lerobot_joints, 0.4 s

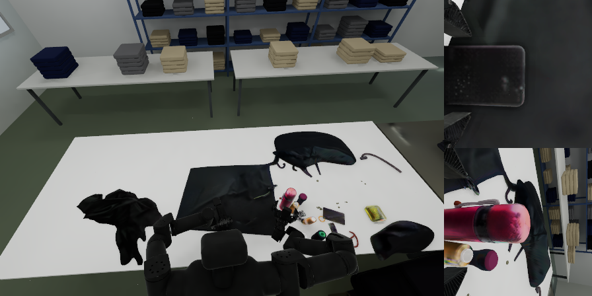R joints -38 -78 95 -119 -68 -40 -75, 419 -442 175, 80 -49 -34, -52 -85 0, 108. L joints -55 21 -88 -89 140 4 78, 369 -3 6, 3 1 -100, 25 -97 0, 99. Camera -72 -8 1350, 65 -2 -76, -6 -100 -2
{"right_j1.pos": -38.4, "right_j2.pos": -78.4, "right_j3.pos": 94.8, "right_j4.pos": -119.1, "right_j5.pos": -67.8, "right_j6.pos": -40.0, "right_j7.pos": -75.4, "right_grip.pos": 100, "left_j1.pos": -54.7, "left_j2.pos": 20.9, "left_j3.pos": -88.0, "left_j4.pos": -88.9, "left_j5.pos": 140.4, "left_j6.pos": 4.3, "left_j7.pos": 78.0, "left_grip.pos": 92}

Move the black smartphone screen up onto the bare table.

{"right_j1.pos": -38.4, "right_j2.pos": -78.4, "right_j3.pos": 94.8, "right_j4.pos": -119.1, "right_j5.pos": -67.8, "right_j6.pos": -40.0, "right_j7.pos": -75.4, "right_grip.pos": 100, "left_j1.pos": -56.3, "left_j2.pos": 20.3, "left_j3.pos": -91.0, "left_j4.pos": -87.4, "left_j5.pos": 141.3, "left_j6.pos": 3.6, "left_j7.pos": 75.7, "left_grip.pos": 91}
